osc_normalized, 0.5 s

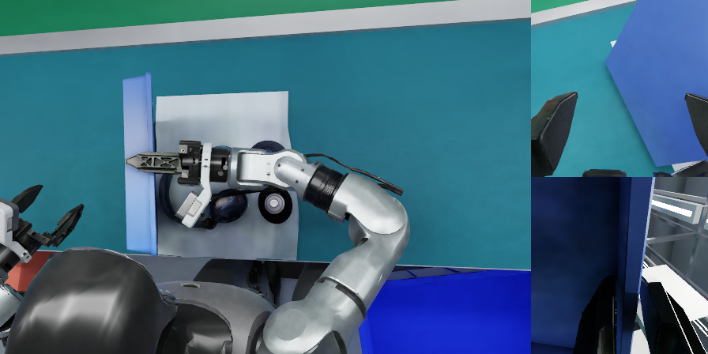R 215 112 298, -1 96 29, 3 -29 96, 14. L 154 286 227, 75 -29 -60, -33 -94 3, 82. Camera 155 -192 850, 8 20 -98, 5 -98 -20

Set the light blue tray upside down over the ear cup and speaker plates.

[0.020, -0.122, 0.058, -0.159, -0.018, -0.009, -0.51, 0.000, 0.000, 0.000, 0.000, 0.000, 0.000, -1.00]
